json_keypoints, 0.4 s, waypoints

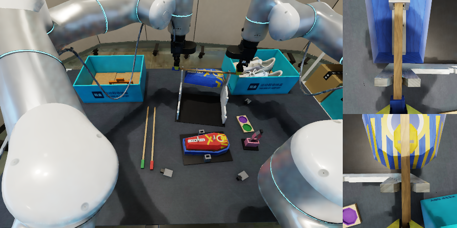R 813 -337 211, 0 1 -100, 99 -15 0, 7. L 864 -9 215, 0 -2 -100, -99 14 0, 14. Camera 141 35 736, 61 -2 -79, -3 -100 0
{"right": {"points": [813.4, -337.7, 330.8, 799.9, -334.8, 210.8, 827.0, -338.8, 210.8]}, "left": {"points": [863.7, -7.6, 334.8, 847.2, -7.0, 214.8, 880.5, -11.7, 214.9]}}

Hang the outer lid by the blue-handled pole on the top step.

{"right": {"points": [813.1, -338.3, 328.8, 788.6, -333.6, 208.8, 837.8, -341.1, 208.8]}, "left": {"points": [864.5, -6.2, 331.5, 839.8, -4.3, 211.4, 889.4, -11.7, 211.6]}}
